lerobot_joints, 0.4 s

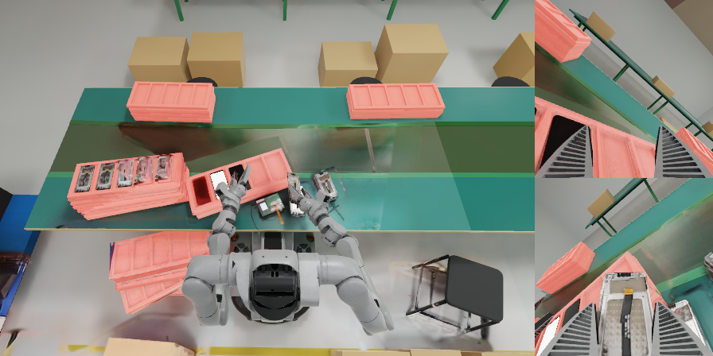R joints -121 -29 5 -143 74 -31 -24, 467 -117 172, 82 38 -42, 6 -80 -60, 73. L joints 113 -2 -1 -130 -44 25 8, 561 154 184, 96 -17 -21, 2 -74 67, 85. Camera -193 6 1461, 49 1 -87, 1 -100 -1
{"right_j1.pos": -120.6, "right_j2.pos": -28.9, "right_j3.pos": 4.7, "right_j4.pos": -143.1, "right_j5.pos": 74.4, "right_j6.pos": -30.9, "right_j7.pos": -23.7, "right_grip.pos": 61, "left_j1.pos": 112.8, "left_j2.pos": -1.6, "left_j3.pos": -0.8, "left_j4.pos": -130.0, "left_j5.pos": -44.0, "left_j6.pos": 25.2, "left_j7.pos": 8.3, "left_grip.pos": 71}

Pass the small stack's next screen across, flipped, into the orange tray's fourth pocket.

{"right_j1.pos": -118.4, "right_j2.pos": -22.5, "right_j3.pos": 3.4, "right_j4.pos": -137.8, "right_j5.pos": 83.9, "right_j6.pos": -28.3, "right_j7.pos": -17.7, "right_grip.pos": 56, "left_j1.pos": 115.2, "left_j2.pos": -3.0, "left_j3.pos": -6.3, "left_j4.pos": -127.3, "left_j5.pos": -59.3, "left_j6.pos": 27.9, "left_j7.pos": -1.4, "left_grip.pos": 72}
